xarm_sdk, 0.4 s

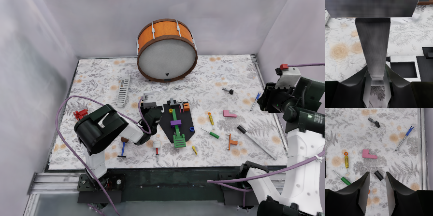R 256 -355 261, 82 1 -57, 1 -100 0, 25. L 360 106 43, 95 9 -28, 10 -100 0, 18. Camera -126 23 853, 51 2 -86, 0 -100 -2
right.set_servo_cartesian([255.7, -355.1, 261.1, -179.7, -55.1, 0.1])
right.set_gripper_position(241)
left.set_servo_cartesian([359.8, 106.3, 42.8, -179.3, -73.6, 5.0])
left.set_gripper_position(177)

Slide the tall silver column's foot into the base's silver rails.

right.set_servo_cartesian([255.7, -354.9, 261.1, -179.7, -55.1, 0.1])
right.set_gripper_position(240)
left.set_servo_cartesian([365.0, 88.5, 44.7, -183.7, -73.9, 8.7])
left.set_gripper_position(0)
